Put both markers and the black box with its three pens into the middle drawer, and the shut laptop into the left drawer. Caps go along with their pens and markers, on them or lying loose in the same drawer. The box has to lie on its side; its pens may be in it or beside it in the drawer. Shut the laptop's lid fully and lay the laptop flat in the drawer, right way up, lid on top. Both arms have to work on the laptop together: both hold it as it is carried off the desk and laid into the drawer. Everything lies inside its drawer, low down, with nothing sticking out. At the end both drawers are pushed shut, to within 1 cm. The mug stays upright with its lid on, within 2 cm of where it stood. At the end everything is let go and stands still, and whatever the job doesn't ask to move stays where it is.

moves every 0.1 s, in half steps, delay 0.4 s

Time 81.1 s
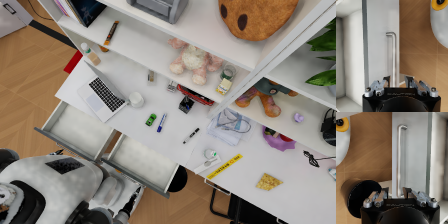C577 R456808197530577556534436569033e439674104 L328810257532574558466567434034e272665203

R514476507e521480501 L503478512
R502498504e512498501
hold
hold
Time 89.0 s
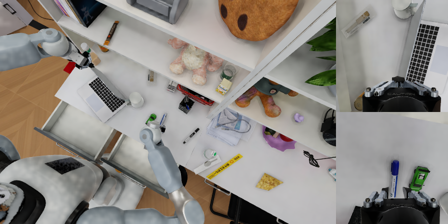C577 R490773293511594532405501530033e522697189 L402733368514597520446524419000e315631314

hold
hold
hold
hold
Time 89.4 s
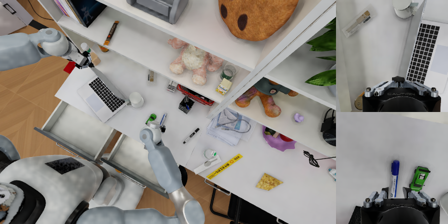C577 R490773293512594532405502530033e522696189 L401733369514597520447524419000e315631314

hold
R503508505 L503530505501500502500
R504518509 L504558509
R503518505 L499560503
R499522503e509480514 L479550488
R502524508500502500500e509476520 L465546472
R509516505 L466540470e478502490
R504514505 L464528461e475494485
R500516509 L455520455
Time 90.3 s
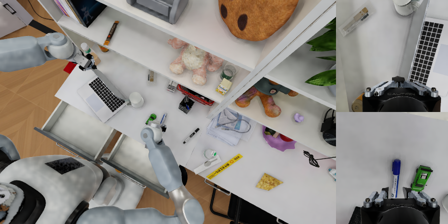C577 R490776295511594532405501530033e522697190 L402741370513597521446525419000e316633316

R502516508e504486518 L450524450
R500520504498502501500e507482519 L452532449
R505518506 L453536451
R502518508 L456536452
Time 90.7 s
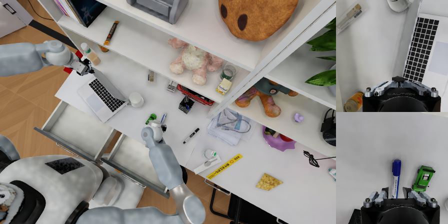C577 R491779296512594532405502531033e523694192 L395747365514597522447526419000e311634314

R502514508500502500500 L458540453e468508479
R500516504e502490514 L459546455e471510480
R499516503e504484514 L460548457
R502510504 L464552460
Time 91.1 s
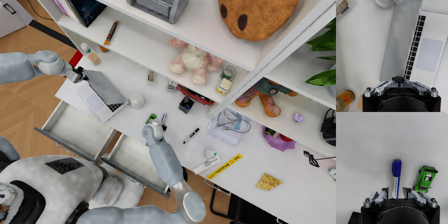C577 R492783297512594531405502532033e523692195 L386753357513597521447525419000e302637309

R501508506 L465558463
R500508504 L467558462
R500510504 L471562467e496512502
R499512503e503488512 L476566472e506510508
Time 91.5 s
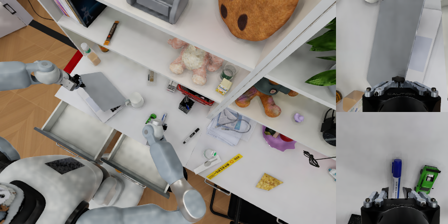C577 R492786298512594531406501533033e523691197 L379760350514597522446525420000e296640306

R499512503e504484514 L472564469
R502506504 L481556474
R500506504 L488548484
R499506503 L490542487
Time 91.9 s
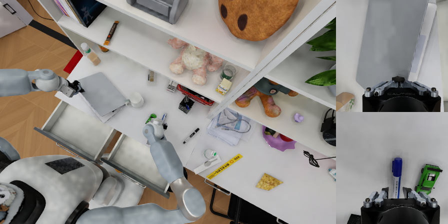C577 R492787299512594531406501533033e523691198 L374771346514597522447526419000e293644305

R499504503 L494532492
R498504501e502488510 L495520494
R498506501e503486512 L497516495e516494510
R501504502 L498516496e519492513
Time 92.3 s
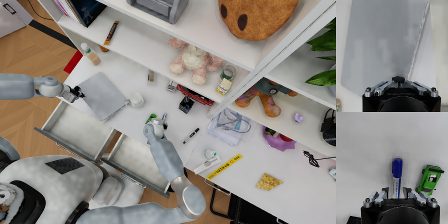C577 R493789300512594531406501533033e524689200 L370782342513597521447525419000e295646307

R499504503 L494518496
R497504504 L495518498
R499504503 L496520495
R499504503 L498516496
